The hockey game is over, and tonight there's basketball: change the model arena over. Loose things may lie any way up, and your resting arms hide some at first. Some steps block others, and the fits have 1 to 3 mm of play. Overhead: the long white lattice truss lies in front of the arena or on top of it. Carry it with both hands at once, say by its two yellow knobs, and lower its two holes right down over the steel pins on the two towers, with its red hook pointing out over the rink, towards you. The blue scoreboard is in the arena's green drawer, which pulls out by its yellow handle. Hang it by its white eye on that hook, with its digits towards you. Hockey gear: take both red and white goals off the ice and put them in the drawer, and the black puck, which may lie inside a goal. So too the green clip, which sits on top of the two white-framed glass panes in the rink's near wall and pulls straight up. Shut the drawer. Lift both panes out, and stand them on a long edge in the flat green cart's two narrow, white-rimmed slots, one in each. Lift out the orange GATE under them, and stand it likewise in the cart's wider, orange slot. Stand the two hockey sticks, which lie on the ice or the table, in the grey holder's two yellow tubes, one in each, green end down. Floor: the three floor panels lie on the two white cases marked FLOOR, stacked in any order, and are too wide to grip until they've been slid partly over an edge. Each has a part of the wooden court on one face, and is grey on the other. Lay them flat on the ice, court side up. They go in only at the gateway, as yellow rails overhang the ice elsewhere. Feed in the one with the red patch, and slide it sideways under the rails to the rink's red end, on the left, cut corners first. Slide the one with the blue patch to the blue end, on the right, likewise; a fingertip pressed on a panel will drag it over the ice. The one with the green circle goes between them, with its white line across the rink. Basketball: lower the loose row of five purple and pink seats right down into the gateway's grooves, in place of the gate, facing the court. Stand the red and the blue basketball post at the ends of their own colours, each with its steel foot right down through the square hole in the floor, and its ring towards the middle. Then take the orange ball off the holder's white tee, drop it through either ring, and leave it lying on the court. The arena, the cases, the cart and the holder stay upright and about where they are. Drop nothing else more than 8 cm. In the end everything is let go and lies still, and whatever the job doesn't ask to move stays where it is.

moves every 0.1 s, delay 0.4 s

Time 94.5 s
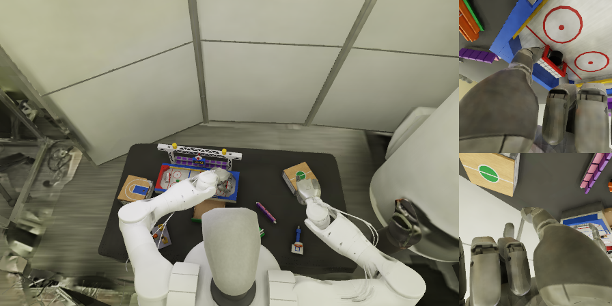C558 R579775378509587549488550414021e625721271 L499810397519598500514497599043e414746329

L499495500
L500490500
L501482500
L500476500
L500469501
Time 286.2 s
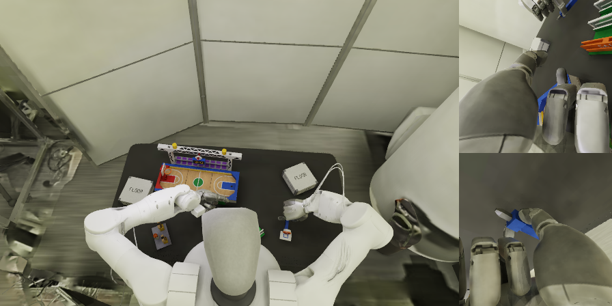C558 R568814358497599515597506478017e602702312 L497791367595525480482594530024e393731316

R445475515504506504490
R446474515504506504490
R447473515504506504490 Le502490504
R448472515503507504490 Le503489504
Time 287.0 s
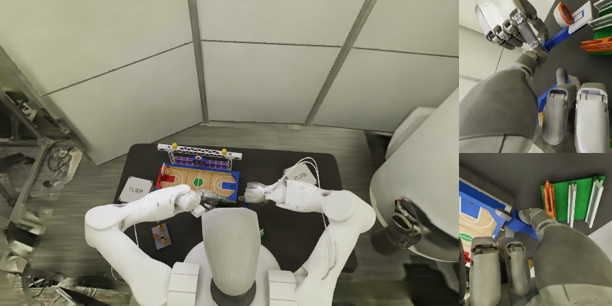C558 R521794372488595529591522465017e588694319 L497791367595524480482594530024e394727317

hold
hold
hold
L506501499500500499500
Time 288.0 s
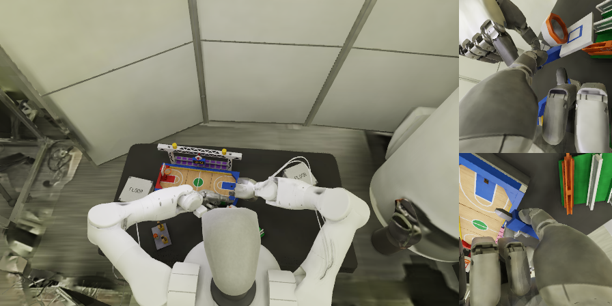C558 R512788374486594532589526462017e584693320 L500791367595523479484594530024e396727319

hold
hold
hold
L501500499500500499474
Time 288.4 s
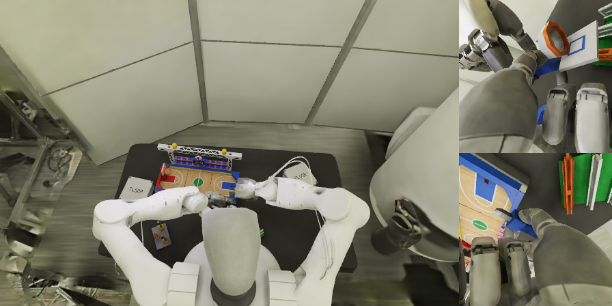C558 R512788374487594532589526462017e584693320 L506792366595523479484594530024e400727323

L500500500500500499474
L500500500500500500490
L500500499500500500490
L500500500500500500490
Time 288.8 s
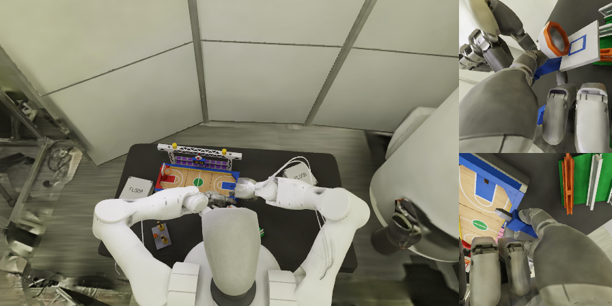C558 R512788374487594532589526462017e584693320 L506792366595523479484594530024e400726323

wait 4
R500500500500500500522
R500500500500500500522
R500500500500500500516
hold
hold
hold
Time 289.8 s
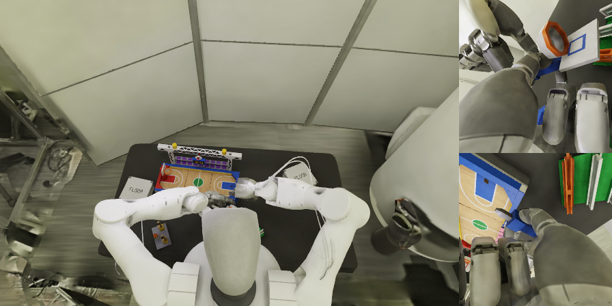C558 R512788374487594531589526462024e584693320 L506792366595522479485594530012e400726323

hold
R501492497
R502483494
R516474495499501503500 L500501503494495497490
R529469496498502506500 L500501507488490493490
R545476501498505510500 L499501512482484488490
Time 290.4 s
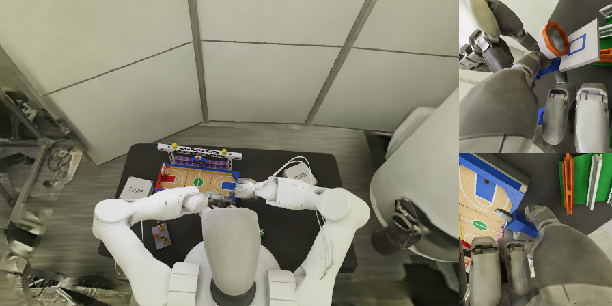C558 R512788374487594531589526462034e585692319 L506792366595522479485594530012e400727323

R557485505498507513500 L499501515477480484490
R562490506499509512500 L499502516475479483490
R561492506499511510500 L499501516475479483490
R561494505498513507500 L499501516475478484490
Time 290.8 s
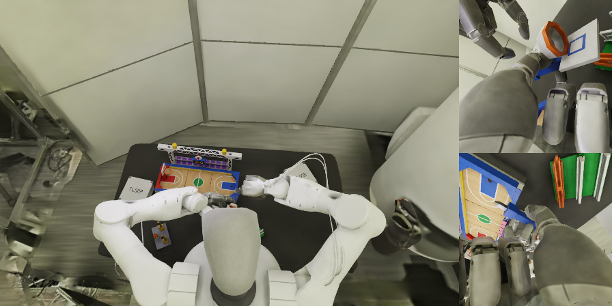C558 R519779372483594530587528460034e592688313 L506793367598515485488597521012e400728322

R561495505499514505500 L499502517475478484490
R560498505498515503500 L499502516475479483490
R559501505497516502500 L499501516475479483490
R543503504498512500500 L499501516475479484490
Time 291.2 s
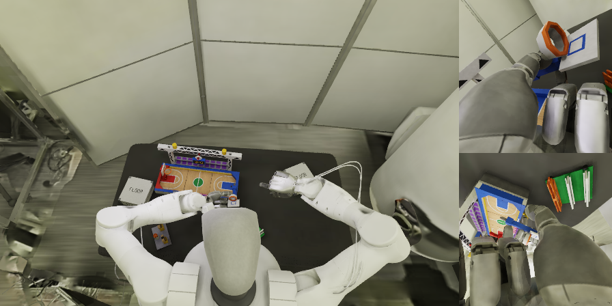C558 R547774375471591531574541446034e609694298 L506793374597487520517597480012e399737320

R527505502499508499500 L500502516475479484490
R513503501499504500500 L500502516475478483490
R504501500 L500501516475478483490
L500501515475479484490
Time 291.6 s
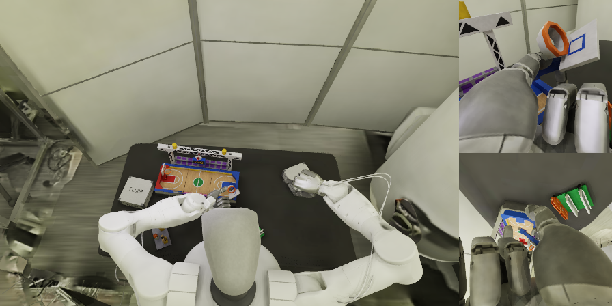C558 R572773378475591534559542431034e617698287 L505794381579478557551575458012e399744318

L500501515476479484490
L501501516476479483490
L501501516476479484490
L500500511482485488490
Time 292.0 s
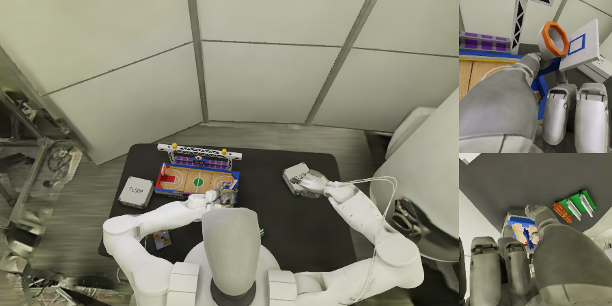C558 R577774379477591534555541427034e618699285 L505794387551489586581541458012e402751317

L500500506489491492490
L500500504495495497490
L500500501e502507497
Le501506496
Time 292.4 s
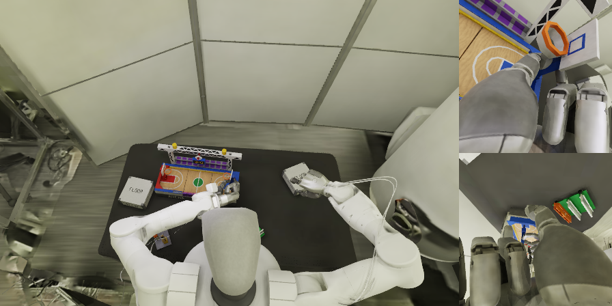C558 R577774379477591534555541427034e618699285 L506794393524510597596510475012e406756317

hold
hold
hold
L501501499
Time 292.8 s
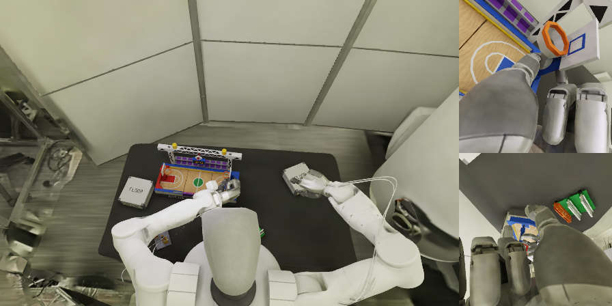C558 R577774379477591534555541427034e618699285 L506793395517517597599501483012e408759316

L501503498499500500490
L500503499
L500503499
L500504500e502509494
L500504500e503511493
L500504499
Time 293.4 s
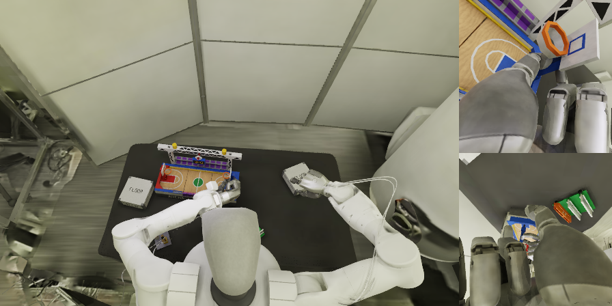C558 R577774379477591534555541427034e618699285 L506794395517518597598501483012e408760316

L500504500
L500503500
L500503500
L500504500
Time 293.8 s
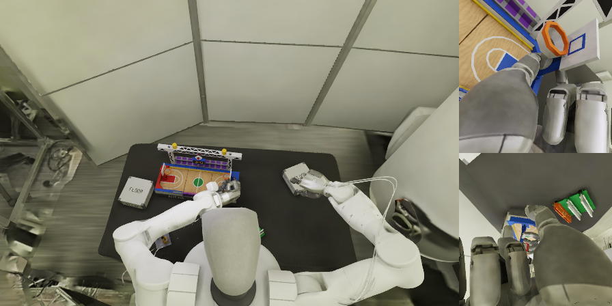C558 R577774379477591534555541427034e618699285 L506796395517518597598501483012e409762314

L500503500e502507495
Le502507495
hold
hold
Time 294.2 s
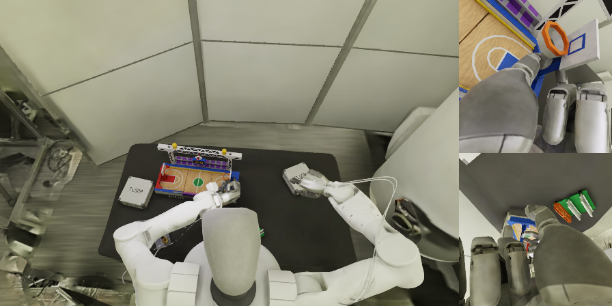C558 R577774379477591534555541427034e618699285 L506797395517518597599501483012e409763314

hold
L501502500
L501504500
L500506499
